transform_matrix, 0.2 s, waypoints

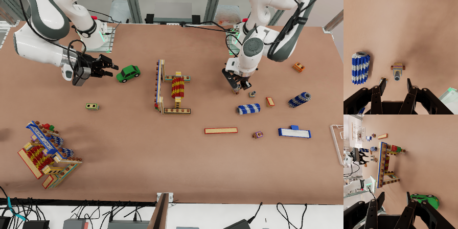R 383 -267 248, -17 69 -71, 17 -69 -71, 57. L 364 411 112, -11 24 -96, -91 -42 0, 57. Camera 839 24 935, -32 0 -95, -1 100 0
right matrix: 0.971 0.171 -0.166 0.383 0.239 -0.688 0.685 -0.267 0.003 -0.705 -0.709 0.248; gripper: 0.057
left matrix: 0.407 -0.907 -0.108 0.364 -0.874 -0.421 0.241 0.411 -0.263 -0.004 -0.965 0.112; gripper: 0.057

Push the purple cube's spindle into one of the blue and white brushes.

right matrix: 0.971 0.171 -0.166 0.383 0.238 -0.688 0.685 -0.267 0.003 -0.705 -0.709 0.249
left matrix: 0.413 -0.905 -0.101 0.366 -0.873 -0.425 0.238 0.409 -0.259 -0.010 -0.966 0.113
